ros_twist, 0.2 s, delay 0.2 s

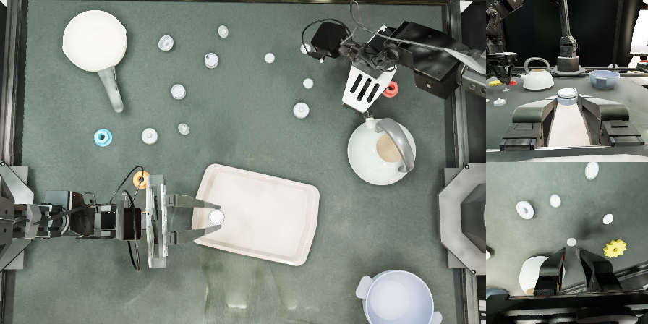R 238 -224 36, 1 0 -100, 87 -49 0, 18. L 1 42 96, 1 -100 8, -100 -1 0, 24. Camera 7 17 856, 11 -3 -99, 0 -100 3

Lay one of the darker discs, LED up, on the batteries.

right_twist: {linear: {x: 0.002, y: 0.005, z: -0.013}, angular: {x: 0.00, y: 0.00, z: 0.00}}
right_gripper: {position: 0.018}
left_twist: {linear: {x: 0.000, y: 0.000, z: 0.000}, angular: {x: 0.00, y: 0.00, z: 0.00}}
left_gripper: {position: 0.015}
